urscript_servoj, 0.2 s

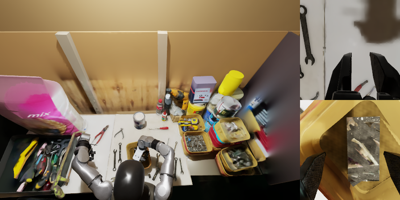R joints -101 -30 104 21 28 -19 67, 234 -5 90, -31 11 -95, 39 92 -2, 72. L joints -115 73 -133 38 85 -83 35, 206 336 132, -18 -4 -98, -18 98 -1, 22. Camera -50 -61 1051, 66 0 -75, 3 -100 2
servoj([-1.7633, -0.5149, 1.8209, 0.3612, 0.4859, -0.3234, 1.1756]) # right
rq_move(33) # right
servoj([-2.0000, 1.2814, -2.3264, 0.6652, 1.4753, -1.4482, 0.6071]) # left
rq_move(188) # left

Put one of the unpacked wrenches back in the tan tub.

servoj([-1.7678, -0.5213, 1.8153, 0.3455, 0.4905, -0.3108, 1.1644]) # right
rq_move(191) # left
